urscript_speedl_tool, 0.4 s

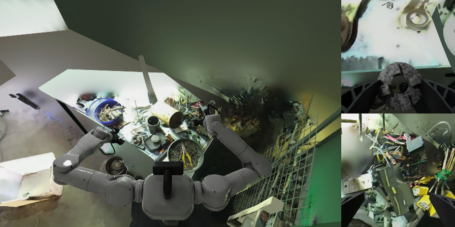R 200 1050 641, -5 81 59, 99 -3 12, 89. L -395 1257 620, 26 90 36, 80 0 -59, 61. Camera 1273, -1 83 56, 100 2 0

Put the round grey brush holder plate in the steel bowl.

speedl(in_tool([0.000, 0.000, 0.000, 0.00, 0.00, 0.00]), a=5) # right
rq_move(2) # right
speedl(in_tool([0.043, -0.001, -0.081, 0.00, 0.01, 0.00]), a=5) # left
rq_move(155) # left
